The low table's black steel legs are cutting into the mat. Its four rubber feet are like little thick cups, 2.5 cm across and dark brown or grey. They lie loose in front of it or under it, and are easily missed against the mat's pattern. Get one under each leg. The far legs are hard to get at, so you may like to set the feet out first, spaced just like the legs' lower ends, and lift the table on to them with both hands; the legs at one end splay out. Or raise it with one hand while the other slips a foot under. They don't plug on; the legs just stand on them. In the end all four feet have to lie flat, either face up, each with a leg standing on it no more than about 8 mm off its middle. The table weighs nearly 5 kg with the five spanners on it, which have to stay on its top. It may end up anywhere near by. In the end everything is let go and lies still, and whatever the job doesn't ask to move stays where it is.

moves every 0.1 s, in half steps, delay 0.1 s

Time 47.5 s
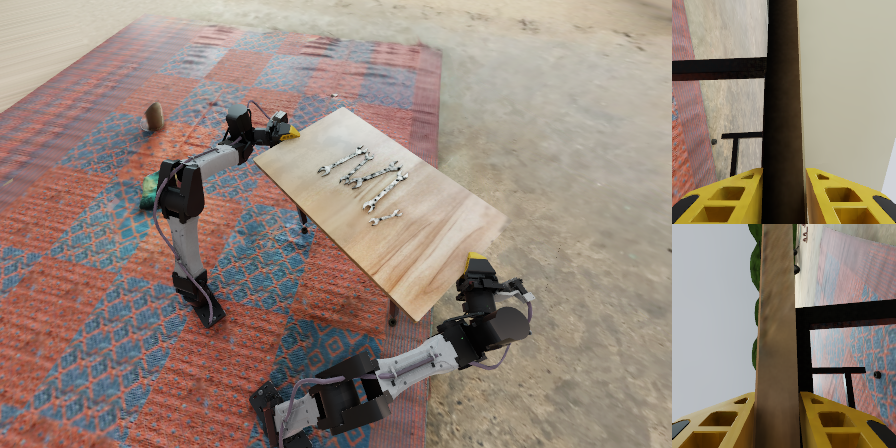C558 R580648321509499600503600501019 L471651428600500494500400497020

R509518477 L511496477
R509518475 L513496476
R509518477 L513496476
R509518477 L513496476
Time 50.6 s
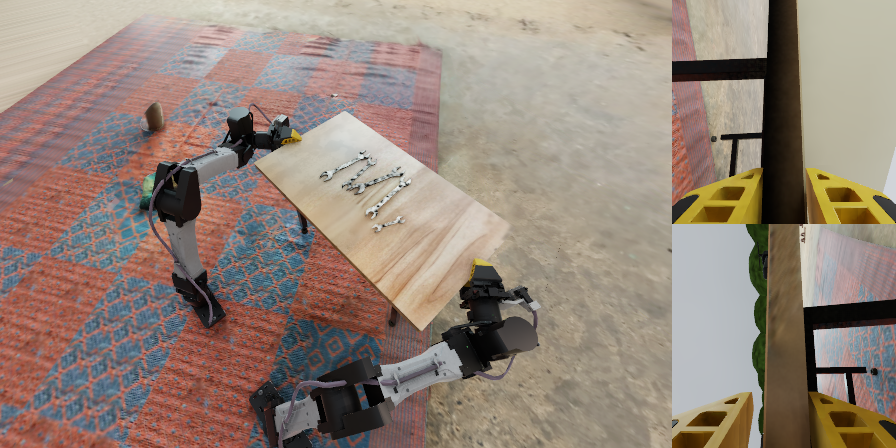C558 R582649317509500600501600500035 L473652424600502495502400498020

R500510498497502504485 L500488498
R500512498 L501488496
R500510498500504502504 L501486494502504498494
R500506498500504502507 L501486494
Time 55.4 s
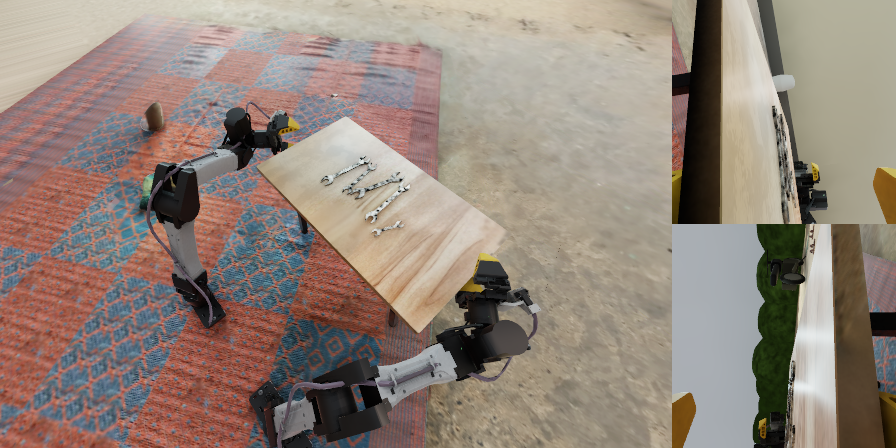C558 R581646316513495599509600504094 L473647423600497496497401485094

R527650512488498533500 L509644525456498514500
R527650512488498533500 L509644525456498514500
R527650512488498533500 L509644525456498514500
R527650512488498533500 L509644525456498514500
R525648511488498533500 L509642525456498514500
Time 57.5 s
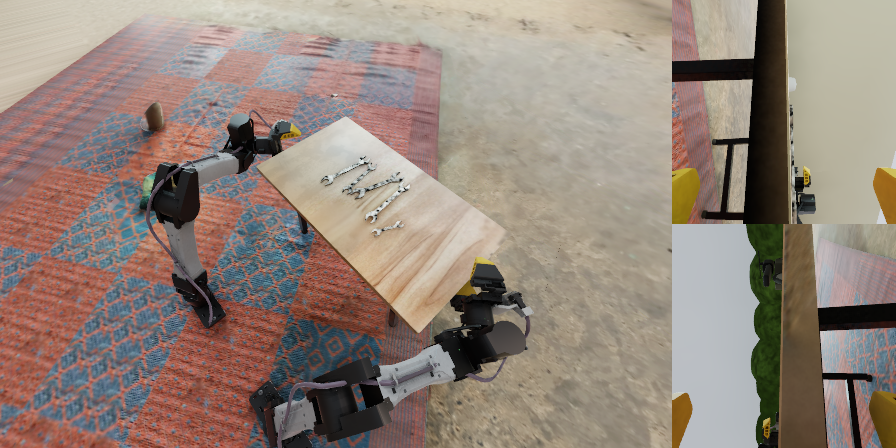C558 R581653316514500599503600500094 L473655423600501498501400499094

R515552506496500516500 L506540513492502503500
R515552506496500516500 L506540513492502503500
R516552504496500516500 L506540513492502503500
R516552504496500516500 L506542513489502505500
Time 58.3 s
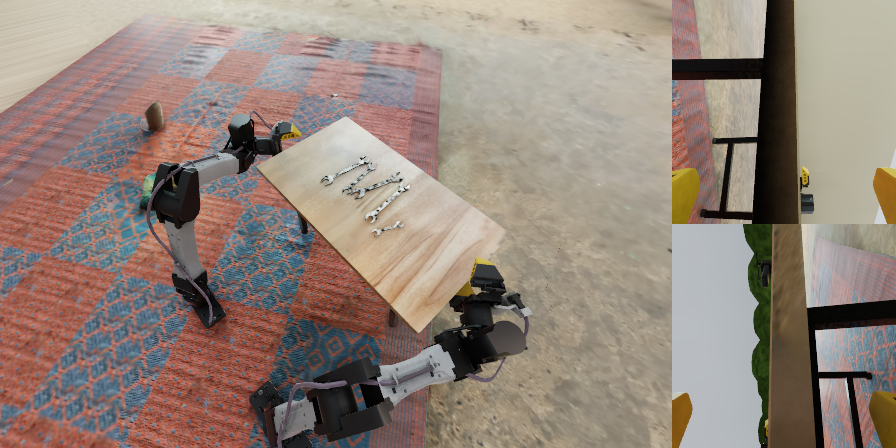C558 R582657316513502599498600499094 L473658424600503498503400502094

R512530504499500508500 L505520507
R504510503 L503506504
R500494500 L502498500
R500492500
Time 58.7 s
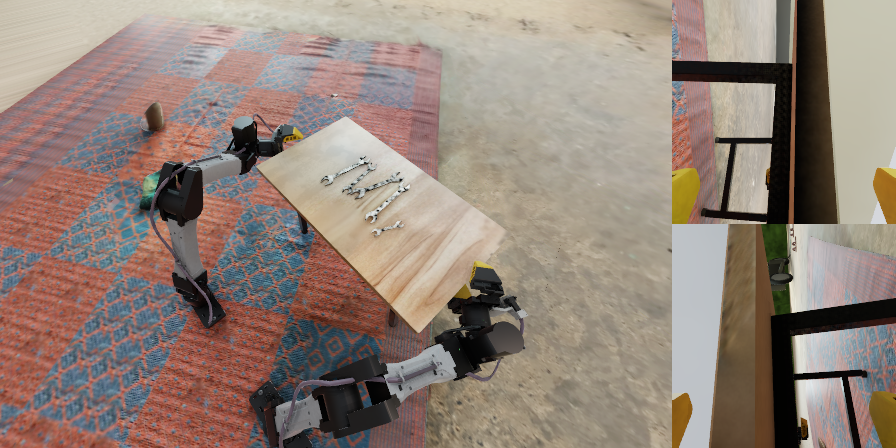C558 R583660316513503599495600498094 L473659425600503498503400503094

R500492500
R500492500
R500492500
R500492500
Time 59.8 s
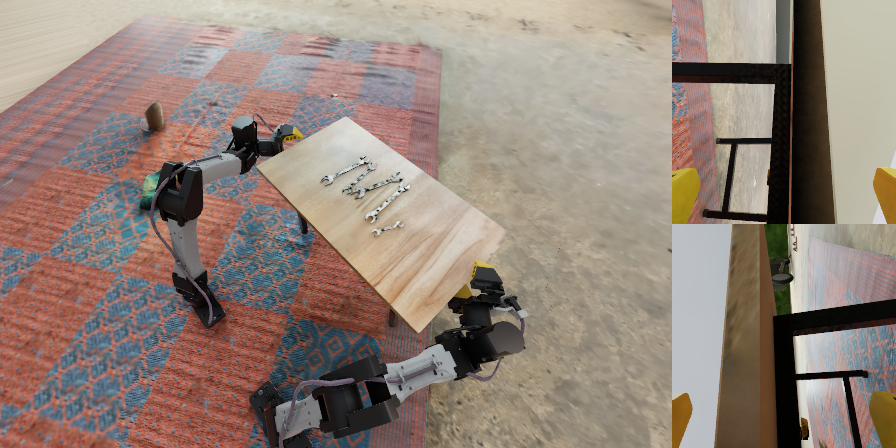C558 R583660316513502599496600499094 L473659425600503498503400502094

R494494441500506498500 L440498508498494498500
R490494426500508500500 L429502507494492497500
R476484418500510498500 L420498496494488497500
R468474421501512496500 L421488488492488499500
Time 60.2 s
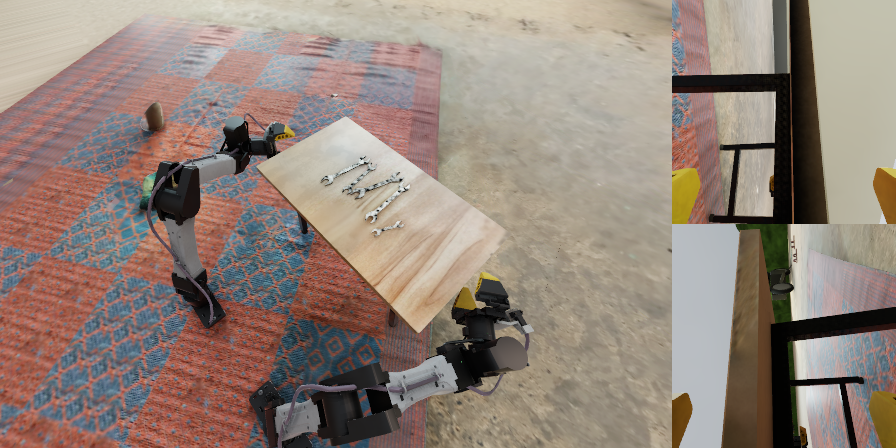C558 R585661306521502598496600499094 L464661429600501503501400501094

R466474433501510496500 L430476481496488497500
R467480443501508496500 L440464478502488498500
R470490454500508500500 L449468475500490498500
R473496460498508502500 L457474476500490498500
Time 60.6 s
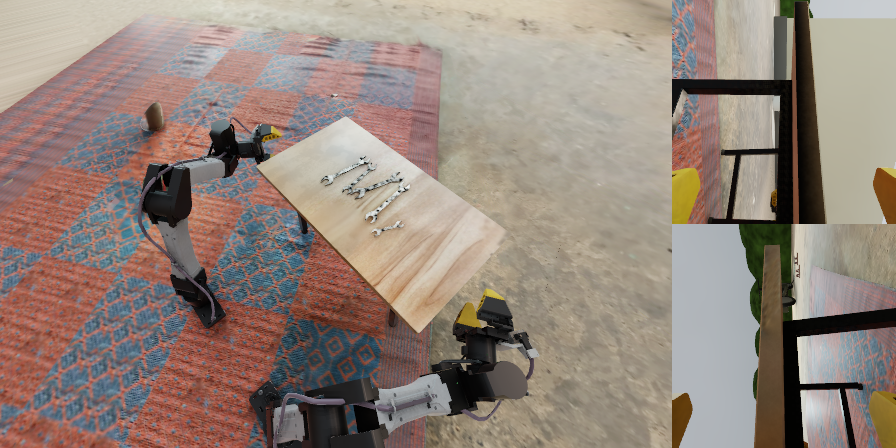C558 R582658297527501596498600499094 L454660429599501510501400503094

R476494465500506502500 L460478479500492498500
R478490469500506500500 L466480481500492498500
R477494473 L470478482500492498500
R479494475500506500500 L472478480500494498500
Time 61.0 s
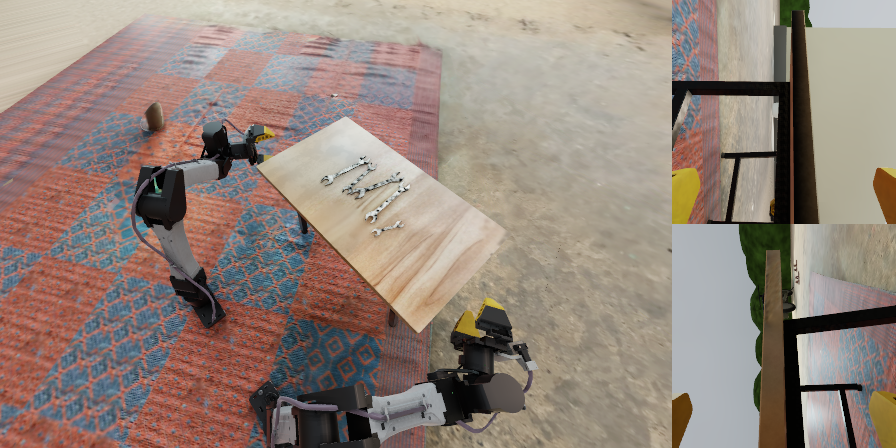C558 R581658293530501595497600499094 L449660428599501514501400503094

R479494475 L474476482500494498500
R479494473500506500500 L472478482500492498500
R483494478 L476478483500494500500
R484496484 L482480484
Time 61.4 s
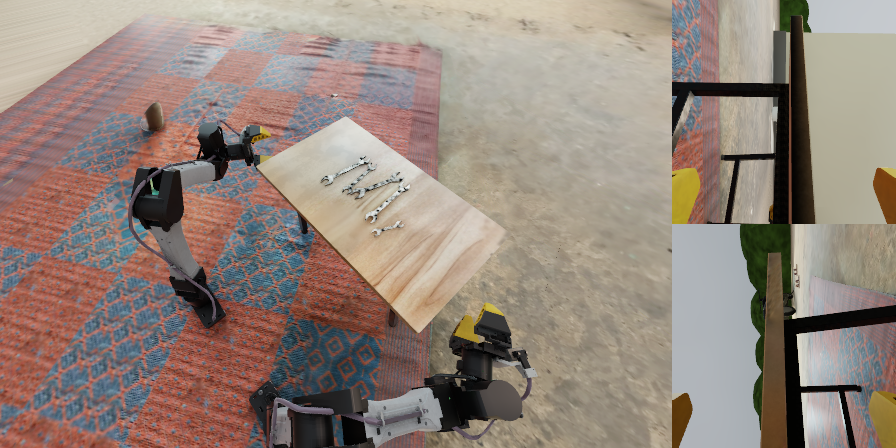C558 R580657290532501595498600500094 L446660428599501516501400504094

R485496490 L488480484
R485498490 L490480485
R485496490 L490480485
R485496490 L490480485
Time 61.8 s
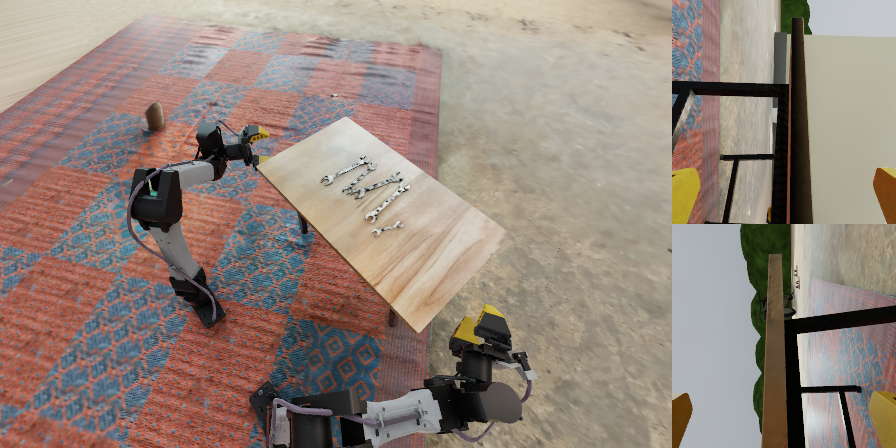C558 R579657290532501595498600500094 L446659427599502517501400505094

R489494492 L494482487
R495496495 L497492494
R498502498
R500506500 L498506500
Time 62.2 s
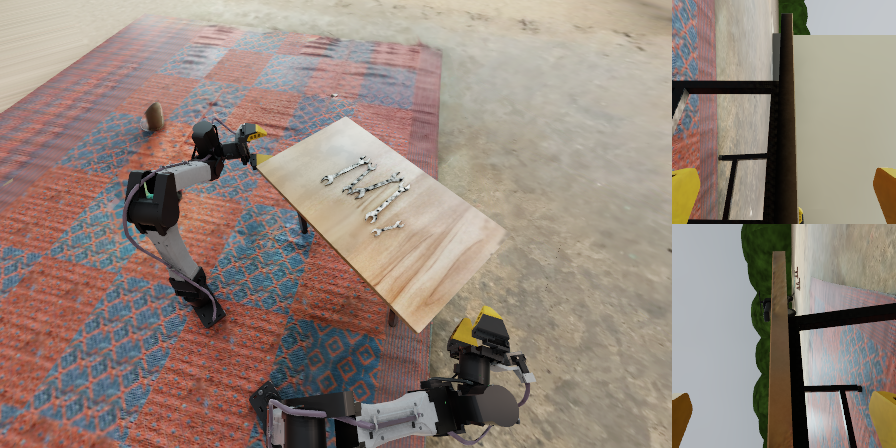C558 R578656289533501594498600500094 L445657425599501517501400503094

R500504500 L498504502
hold
hold
hold
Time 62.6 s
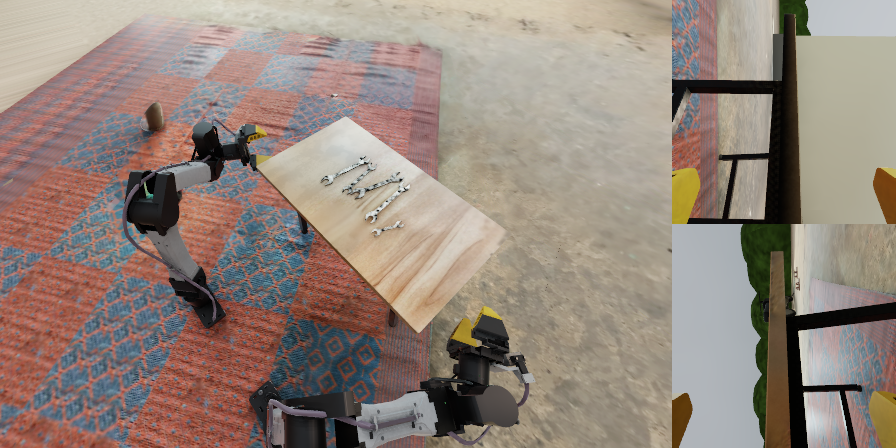C558 R578657289533501594498600500094 L445657425598501517501400503094

hold
hold
hold
hold
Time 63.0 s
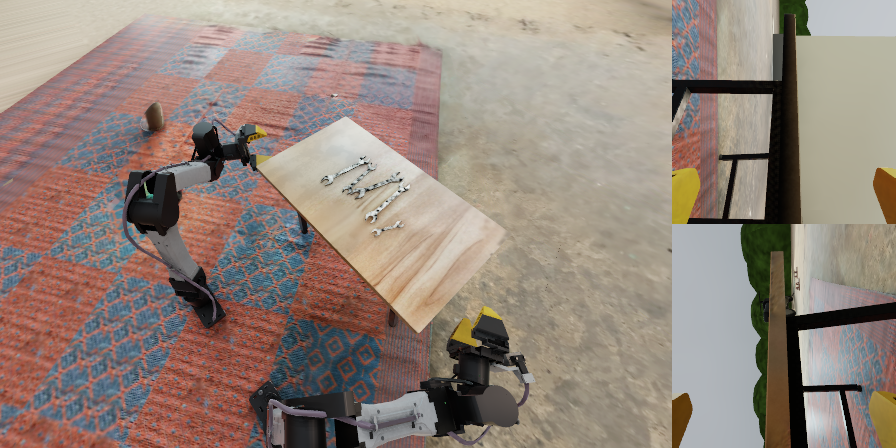C558 R578657289533501594498600500094 L445657425598501517501400503094

hold
hold
hold
hold
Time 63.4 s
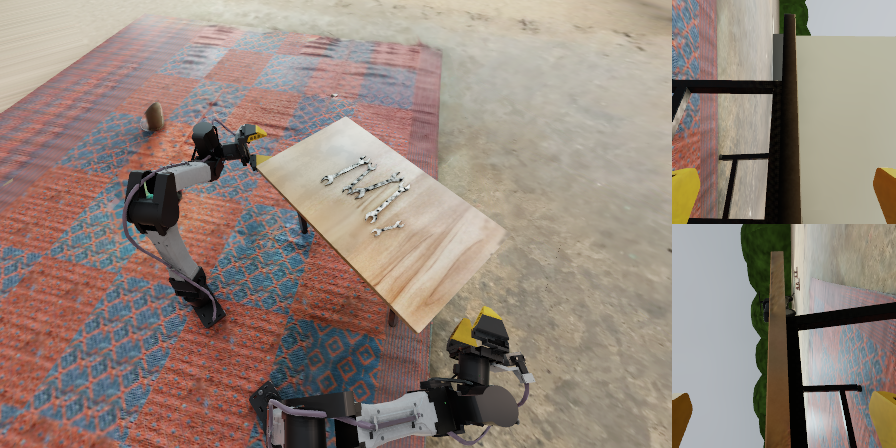C558 R578657289533501594498600500094 L445657425598501517501400503094

hold
hold
hold
hold
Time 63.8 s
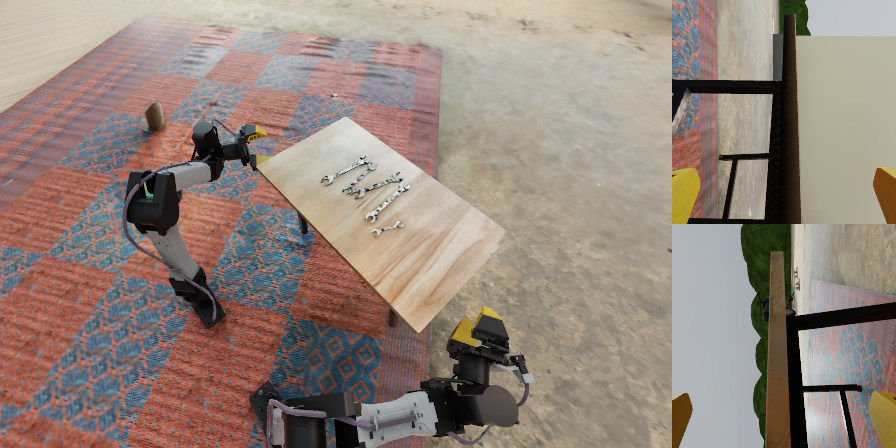C558 R578657289533501594498600500094 L445657425598501517501400503094

done
